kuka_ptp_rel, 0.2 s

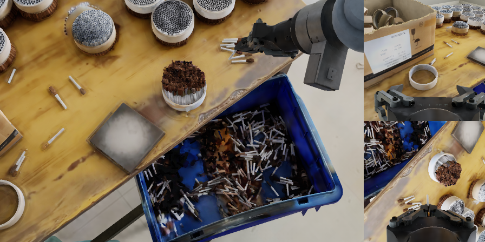R joints 20 26 -65 110 -24 9 -42, 507 -156 83, 42 36 -84, 34 79 51, 4. L joints 108 -80 -73 -135 -14 34 44, 304 335 80, 79 -21 -57, -25 -97 0, 103. Camera 143 78 904, 31 -11 -95, -33 -95 0

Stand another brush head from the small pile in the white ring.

R: PTP_REL {A1 0.10, A2 2.46, A3 0.87, A4 3.30, A5 -3.27, A6 -2.18, A7 -4.34}
R: GRIP(0.0)
